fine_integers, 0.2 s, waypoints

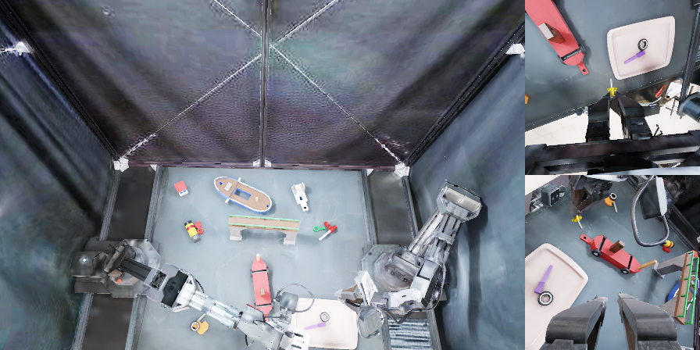R -108 -230 235, 6 76 -65, 74 40 54, 10. L -215 -76 134, 7 -19 -98, -22 -96 17, 9. Camera -222 6 1251, 44 0 -90, 2 -100 1
-10776,-23018,23467,-11003,-23767,-11331,1000,-21540,-7596,13384,29426,-3190,1294,944

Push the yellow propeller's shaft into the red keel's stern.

-9803,-21501,23467,-12164,-23642,-9438,912,-21076,-5587,8384,30251,-1280,4029,0
